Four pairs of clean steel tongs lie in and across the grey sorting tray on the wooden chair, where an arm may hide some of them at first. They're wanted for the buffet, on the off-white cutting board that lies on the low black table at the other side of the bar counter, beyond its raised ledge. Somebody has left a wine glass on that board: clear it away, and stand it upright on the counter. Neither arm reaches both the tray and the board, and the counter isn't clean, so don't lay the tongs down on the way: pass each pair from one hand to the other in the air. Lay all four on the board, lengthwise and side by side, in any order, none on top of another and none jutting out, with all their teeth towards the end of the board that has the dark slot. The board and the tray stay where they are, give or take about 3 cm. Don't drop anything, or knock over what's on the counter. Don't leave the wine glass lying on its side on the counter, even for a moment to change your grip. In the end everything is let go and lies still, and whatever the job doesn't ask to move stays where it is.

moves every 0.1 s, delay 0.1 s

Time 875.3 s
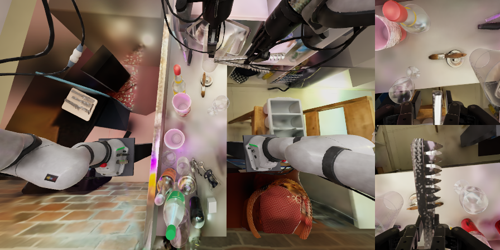C581 R563593327490599501486500401021e622511218 L529589331517599499516498599042e416521264

L508495506498498499500
L506495505498498499500
L505495505498498499500
L505496504497498499500
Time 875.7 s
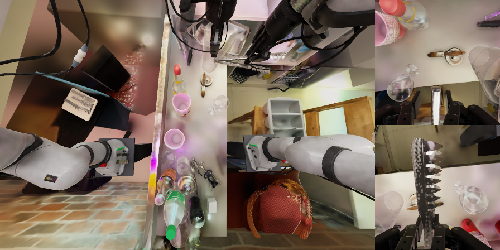C581 R563593328490599501486500401021e622511218 L530589331517598499516498599042e417522266

L505497503
L504498502
L503499501
hold
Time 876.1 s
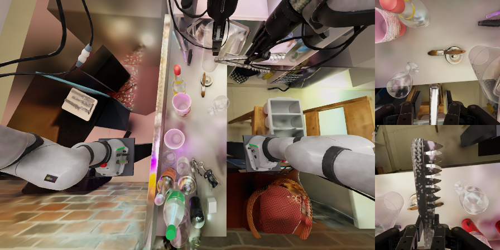C581 R563593328490599501486500401021e622511218 L532588332518598498514500599042e418523267

hold
L498499499
L497499499
L497500499
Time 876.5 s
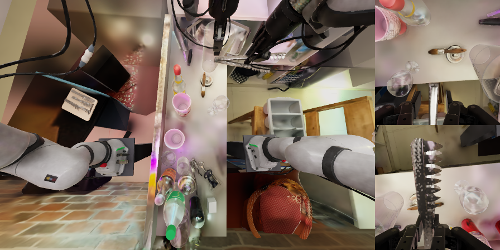C581 R563593328490599501486500401021e622511218 L532588332518598497514501599042e419524268

L497500499
L497500499
L497500499
L497500499
L501506498
L506511497
L513521496
L521530495
L524531497
L525530498
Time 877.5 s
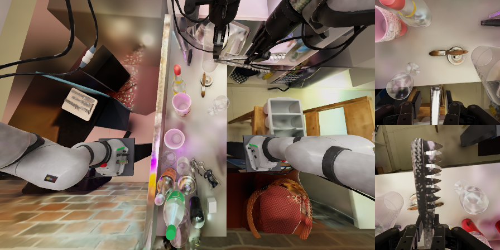C581 R563593328490599501486500401021e622511219 L533592331517599497514501599042e420525269

L521524500
L517519502
L513511503
L511507503
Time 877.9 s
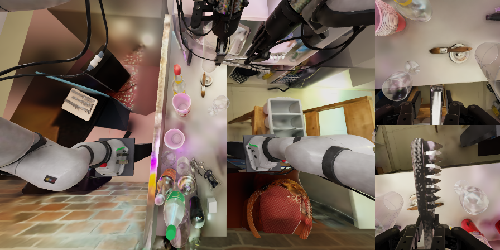C581 R563594328490599501486500401021e622511219 L537598330517599496515502599042e422527271

L510504503
L510504503
L509504503
L509504503
L508504503
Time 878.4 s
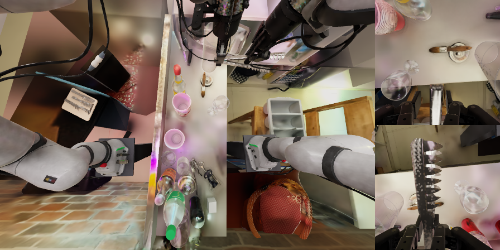C581 R563593328489599501486500401021e622511219 L538599330517598496515501599042e422528271

L505504502
L503502502
L501500502
L500498502
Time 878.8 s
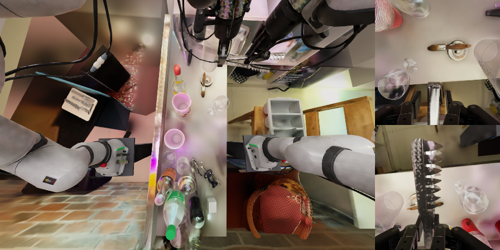C581 R563593328490599501486499401021e622511219 L540600330518598497514500599042e423528271

L500498501
L500498501
hold
hold
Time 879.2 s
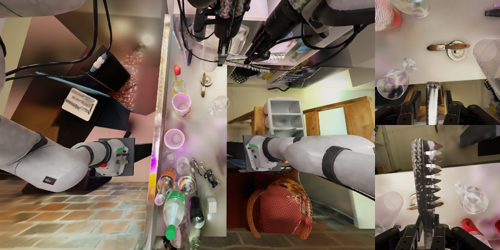C581 R563593328490599501486499401021e622511219 L540600331518598497514500599042e423528271

hold
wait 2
L500500499500500500460
L500500499500500500460
L500500499500500500460
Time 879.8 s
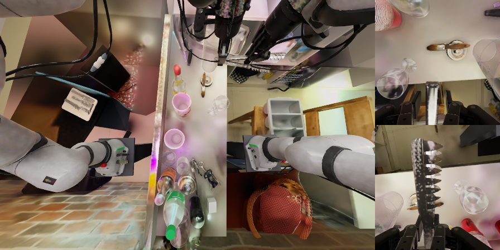C581 R563593328490599501486499401021e622511219 L540600331518598497514500599033e423528271

L500500499500500500474
L500500499500500500479
L500500499500500500479
L500500499500500500479
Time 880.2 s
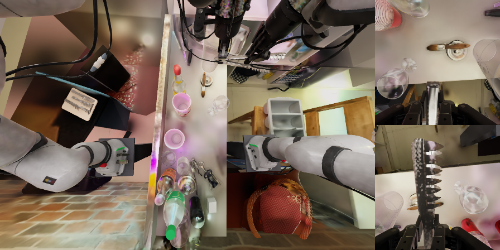C581 R563593328490599501486499401021e622511219 L540600331518598497514500599021e423528271

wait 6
R500500500500500500526
R500500500500500500526
R500500500500500500526
R500500500500500500518
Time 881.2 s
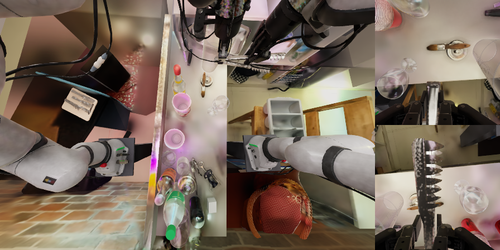C581 R563593328489599501486499401034e622511219 L540600331518598497514500599021e423528271

R500501500500501500506
hold
hold
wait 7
R501493500
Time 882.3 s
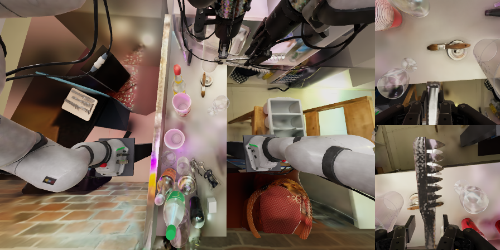C581 R563593328489599501486499401046e622511219 L540600331518598497514500599021e423528271

R502486500
R504469499
R506453499
R519439501
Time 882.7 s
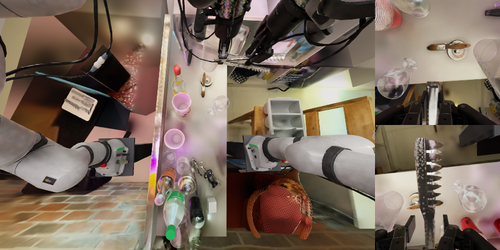C581 R563590328489599500486498401046e622511219 L540600331518598497514500599021e423528271

R533431502
R558445504 L493497504
R578463505503498498500 L487494507
R590480506503497497540 L473488514500501500490
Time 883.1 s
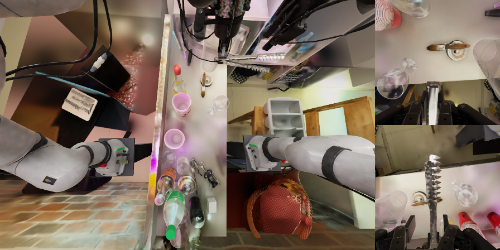C581 R571574329487599499483497401046e624511218 L539600331518598497514500599021e423528271

R592490505503497497540 L461482518
R582495502503497497540 L444475523500504500490
R571497499503497497532 L431469524499505500490
R553498496502497497520 L421468524499505500490
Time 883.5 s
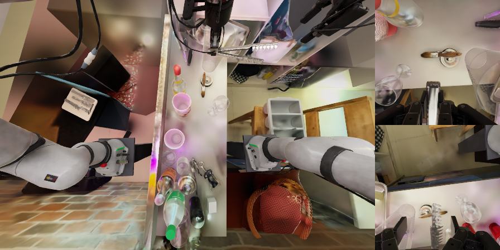C581 R596569332487599499483497401076e625512215 L530596340518598499513499599021e418526271

R540498494502497496507 L417469523499505500490
R526499493502497496500 L415473521499505500490
R517499493502497496500 L415477519499505500490
R512499493503497496500 L414481518499505499490
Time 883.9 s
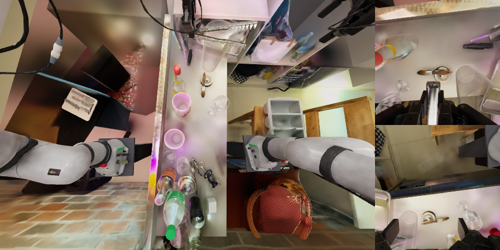C581 R605569333486599499483497401090e626512214 L506588351517598498515499599021e409520267

R511498493503497496500 L414483517499505499490
R511498493503497496500 L414486515499506499490
R511499493503497496500 L414488514499506499490
R508499493502498497500 L415491511499506498490
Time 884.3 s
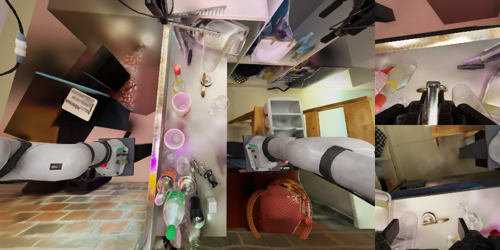C581 R606569333488599500484498401090e626512214 L479585360516599498517499598021e401516261

R505500495 L415493510499505497490
R503500497 L415497507499505497490
L415500504499505497490
R500501502 L417505501499506497490
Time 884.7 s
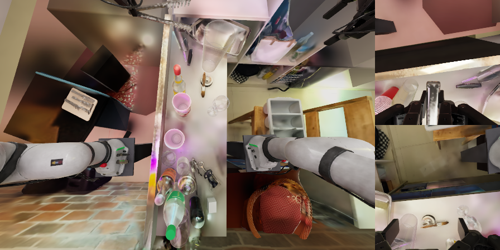C581 R608569331490599501485500401090e626513211 L452585367515599497520500598021e396514257

R499501503 L418508499500506497490
R499501503 L420512496500506496490
R499500503 L421514494500505496490
R499500503 L422518493500505496490
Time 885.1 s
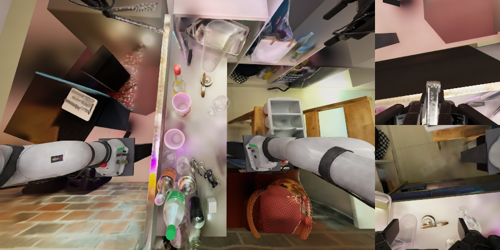C581 R608569330490599501485500401090e626513211 L428589369514599495523501597021e393512255

R499500503 L424520493501505496490
R499500503 L425524493502505496490
R499500503 L426526493503505496490
R499500503 L427529492503505496490
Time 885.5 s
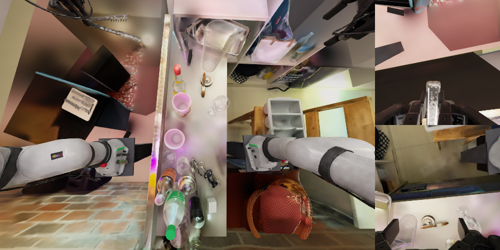C581 R608569330490599501485500401090e626513211 L401597368514599493525503597021e389512254

R499500503 L428531491503505496490
R499500503 L428533491503505497490
R499500503 L428536492503505497490
R499499502 L428538492502506497490
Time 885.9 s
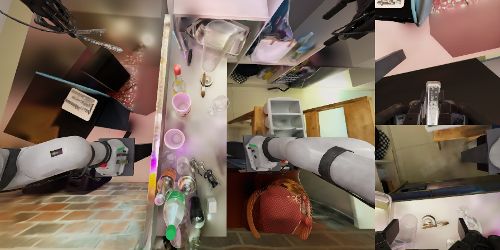C581 R608569331490599501485500401090e626513211 L374608364516599493527502596021e384512254

L427540492502506498490
R500498501 L426540491502506498490
R500498500 L424540490502506499490
L423539488502506499490
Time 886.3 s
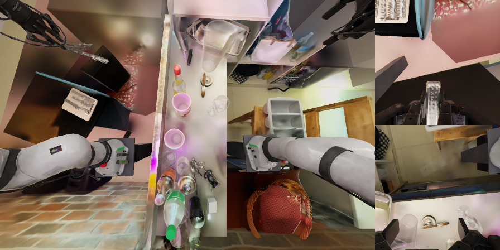C581 R608569331490599501485500401090e626513211 L351621360517598493530501595021e378514258

L423539486501506500490
L423538484501506500490
L422537483501506500490
L422535483501506500490
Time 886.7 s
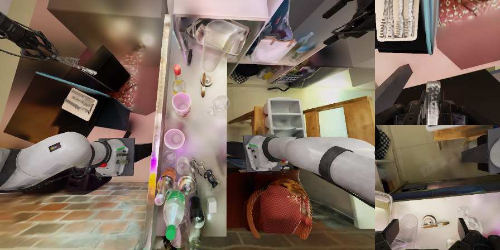C581 R608569332490599502485500401090e626513211 L329633353517598493532501595021e371518262

L420535482501506500490
L420535480501506500490
L420535478501506500490
L420535475501506500490
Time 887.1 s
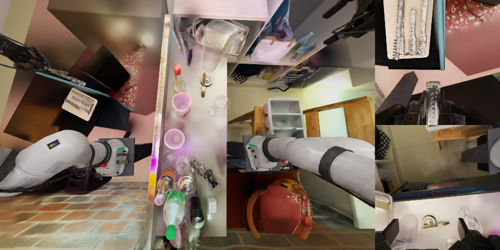C581 R608569332490599502485500401090e626513211 L306644344517598492535501594021e362523267

L420534474501506500490e466530520
L420534472501506500490e465533519
L420533472501505500490
L422534474502505500490
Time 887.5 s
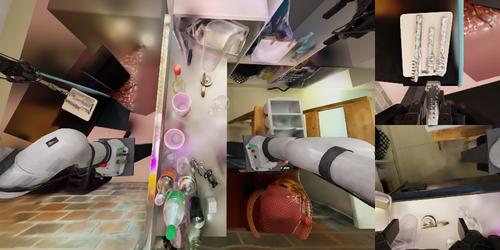C581 R608569331490599501485500401090e626513211 L283655332517598491538502593021e351530270

L422534475503505499490
L425542477503505499490
L429550479503505499490
L443564487503504499490
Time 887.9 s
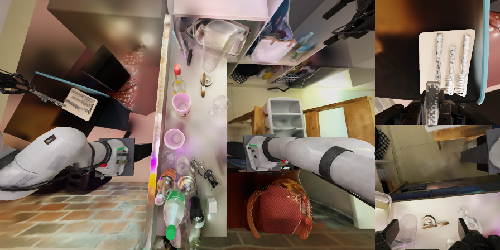C581 R608569331490599501485500401090e626513211 L262666320516598490540503592021e340541272

L455576494503504499490
L471584504503504500490
L482586510503504500490
L489576514503503500490
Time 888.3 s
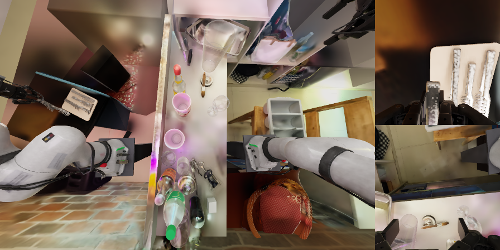C581 R608569331490599501485500401090e626513211 L251688313517598490540502591021e329557274

L492565515503503500490
L491546513504503500490
L490531512504503500490
L490515511504502500490
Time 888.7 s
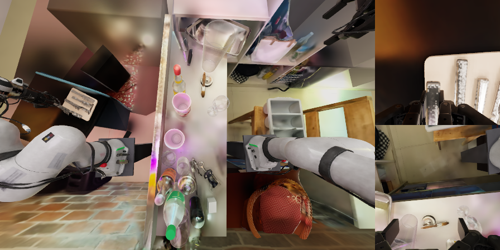C581 R608569331490599501485500401090e626513211 L251708314517598489541503591021e325571277

L491505510504502500490
L492499510504502500490
L494497510503502500490
L496498509503503499490
